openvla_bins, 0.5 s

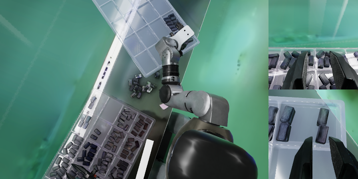R 212 -203 913, 57 -24 79, 59 79 -18, 21. L -218 276 717, -81 -42 40, 51 -85 14, 29. Camera 881, 0 -22 -98

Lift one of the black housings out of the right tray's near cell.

128 128 128 128 128 128 4 128 128 128 128 128 128 88
